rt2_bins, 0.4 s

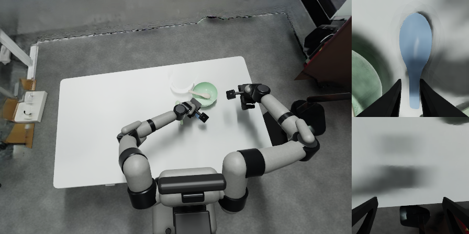R 435 -350 152, 0 1 -100, 100 -2 0, 89. L 453 -92 26, 20 -21 -96, -66 69 -29, 25. Camera -36 42 1232, 35 -2 -94, -7 -100 -1

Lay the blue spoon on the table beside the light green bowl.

0 128 128 128 128 128 128 0 117 139 180 127 126 130 85
